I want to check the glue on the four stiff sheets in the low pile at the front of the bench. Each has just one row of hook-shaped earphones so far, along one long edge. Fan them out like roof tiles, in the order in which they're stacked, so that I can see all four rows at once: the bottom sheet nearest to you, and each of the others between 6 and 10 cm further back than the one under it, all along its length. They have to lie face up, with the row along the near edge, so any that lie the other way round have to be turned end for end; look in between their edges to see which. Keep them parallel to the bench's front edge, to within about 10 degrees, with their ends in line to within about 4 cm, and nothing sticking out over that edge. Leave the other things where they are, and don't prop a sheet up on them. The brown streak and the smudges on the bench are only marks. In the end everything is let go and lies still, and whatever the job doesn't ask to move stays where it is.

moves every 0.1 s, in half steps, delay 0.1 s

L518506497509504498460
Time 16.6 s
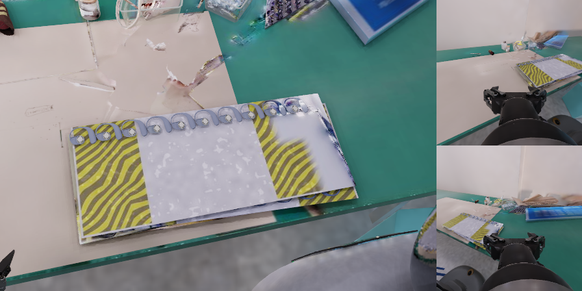C561 R642649353452558565581502558103e671619214 L428688301516559579598496483104e485661182

L538510494515508496460
L556520488520510493460e540480470
L565520486525514493460e539472462
L570532477525512493460
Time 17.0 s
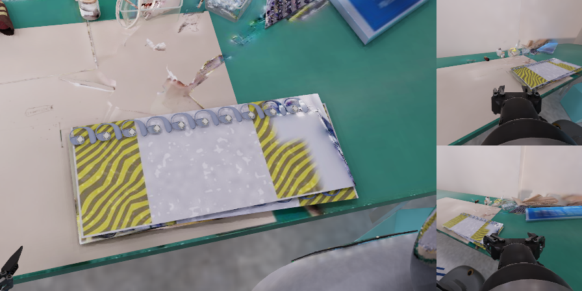C561 R642649353452558565581502558103e671619214 L437688300523548585597497475057e491660180

L570528479527512492460
L574528481527510492466e534480479
L574528481527508492479e522474473
L573554474521508491494
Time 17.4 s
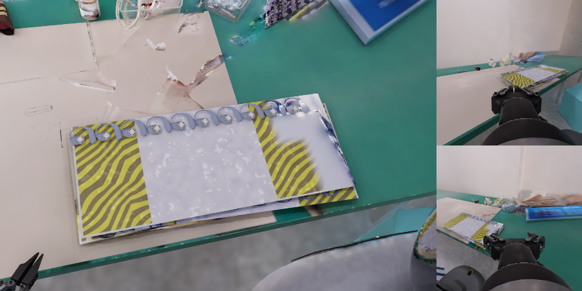C561 R642649353452558565581502558103e671619214 L450691297531530590595500467007e500658177

L564568479518506491500
L545568486511502492500e495496496
L530564490505500496500e475486487
L516540491
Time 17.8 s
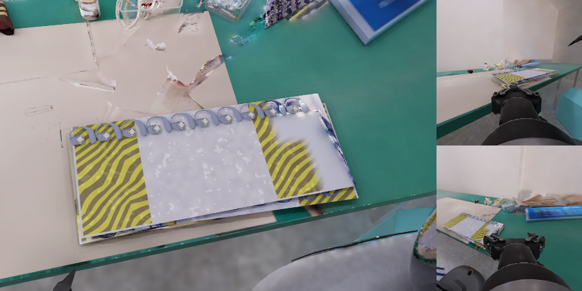C561 R642649353452558565581502558103e671619214 L463704293536515592593501463000e504657176

L508516497
hold
hold
hold
R473514498499492498460 L510484523498512501500
